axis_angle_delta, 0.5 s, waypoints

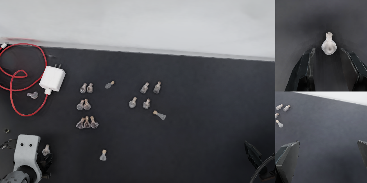R 231 -278 155, 73 32 -60, 35 -93 -6, 80. L 158 242 16, 50 0 -87, 2 -100 1, 31. Camera 135 -12 763, 28 3 -96, 10 -100 0

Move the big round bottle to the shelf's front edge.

right position: 0.0 0.0 0.0
left position: 0.7 -1.1 2.3; rotation: 0.60 0.74 0.31 0.6
